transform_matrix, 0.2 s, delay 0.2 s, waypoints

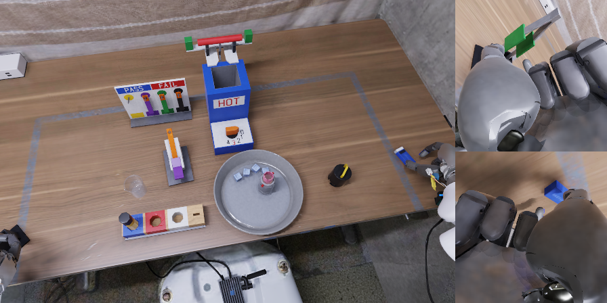R 408 -573 32, 49 13 -86, -26 96 0, 39, tips -14 -143 237, -10 -187 235, 4 -143 136, 26 -145 127, 36 -153 115. L 377 503 96, 75 59 -31, 61 -79 -2, 40, tips -51 146 225, -50 193 226, -16 144 127, 5 147 123, 21 152 116. Camera 171 6 763, 45 -9 -89, -20 -98 0
right matrix: -0.831 -0.263 0.491 0.408 -0.228 0.965 0.132 -0.573 -0.508 -0.002 -0.861 0.032; gripper: 0.039; thumb: -0.014 -0.143 0.237; index: -0.010 -0.187 0.235; middle: 0.004 -0.143 0.136; ring: 0.026 -0.145 0.127; little: 0.036 -0.153 0.115
left matrix: 0.261 0.611 0.747 0.377 0.177 -0.791 0.585 0.503 0.949 -0.021 -0.315 0.096; gripper: 0.040; thumb: -0.051 0.146 0.225; index: -0.050 0.193 0.226; middle: -0.016 0.144 0.127; ring: 0.005 0.147 0.123; little: 0.021 0.152 0.116

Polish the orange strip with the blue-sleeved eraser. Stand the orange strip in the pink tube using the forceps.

right matrix: -0.830 -0.260 0.494 0.413 -0.222 0.966 0.135 -0.571 -0.512 0.003 -0.859 0.026; gripper: 0.042; thumb: -0.014 -0.144 0.236; index: -0.010 -0.186 0.235
left matrix: 0.260 0.611 0.748 0.386 0.177 -0.792 0.585 0.505 0.949 -0.019 -0.314 0.097; gripper: 0.042; thumb: -0.050 0.147 0.225
